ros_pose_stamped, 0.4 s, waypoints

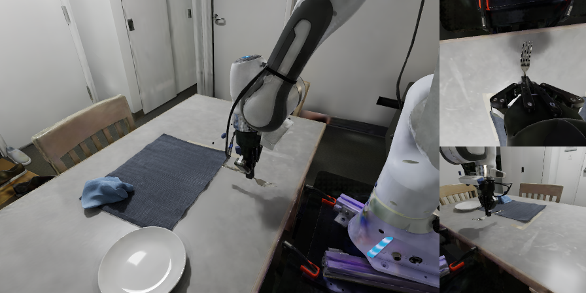R 360 -31 74, -10 0 -100, 10 99 -1, 7. Camera 161 515 569, 40 -72 -56, -87 -49 0
pose: {position: {x: 0.3596, y: -0.0311, z: 0.0742}, orientation: {x: -0.051, y: -0.997, z: 0.003, w: 0.049}}
gripper: {position: 0.0070}

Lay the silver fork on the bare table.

pose: {position: {x: 0.3469, y: -0.0864, z: 0.0619}, orientation: {x: -0.185, y: -0.981, z: -0.007, w: 0.054}}
gripper: {position: 0.0000}
